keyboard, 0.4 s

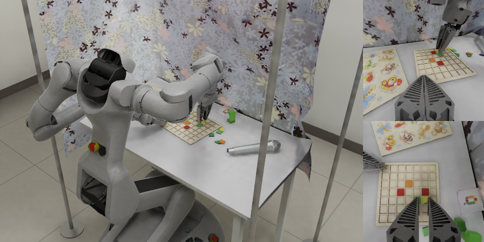R 103 1200 1775, -12 99 12, 74 1 67, 28. L -86 1215 1760, 67 61 42, 53 0 -85, 0. Camera 1234, 0 56 83, 100 0 0

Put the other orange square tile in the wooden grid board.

R> d21 r9 s40 k3 e14 l1 z5
